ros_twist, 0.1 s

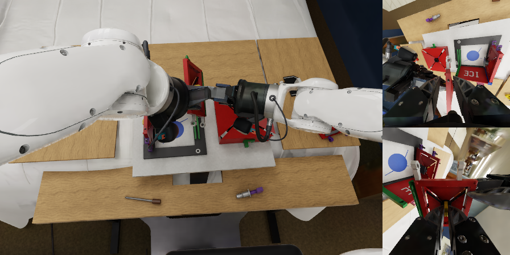R 423 -1 261, 34 90 -25, -36 38 85, 7. L 371 28 281, 35 -38 -85, 10 92 -37, 27. Camera 89 34 735, 44 -2 -90, -4 -100 0

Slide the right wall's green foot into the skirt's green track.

right_twist: {linear: {x: 0.000, y: 0.000, z: 0.000}, angular: {x: 0.00, y: 0.00, z: 0.00}}
right_gripper: {position: 0.000}
left_twist: {linear: {x: 0.002, y: -0.001, z: 0.003}, angular: {x: 0.02, y: -0.06, z: 0.00}}
left_gripper: {position: 0.000}
